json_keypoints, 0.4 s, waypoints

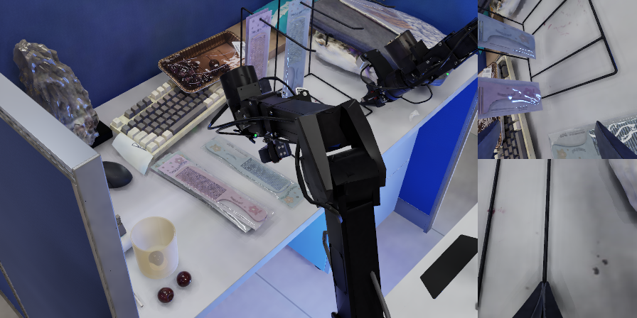R 420 -257 12, 61 10 -78, -5 -98 -17, 4. L 448 54 117, 38 -68 -63, -69 24 -68, 87. Camera -135 694 843, 52 -49 -70, -69 -73 0
{"right": {"points": [346.7, -269.8, 106.3, 420.9, -245.6, 14.3, 419.6, -269.3, 10.2]}, "left": {"points": [401.8, 135.4, 192.6, 410.8, 67.0, 80.9, 484.2, 40.9, 153.7]}}

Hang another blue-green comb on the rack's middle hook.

{"right": {"points": [346.8, -269.7, 106.3, 420.8, -247.7, 14.0, 419.7, -267.3, 10.6]}, "left": {"points": [405.6, 130.1, 196.9, 396.4, 107.3, 67.6, 453.4, 33.4, 121.6]}}
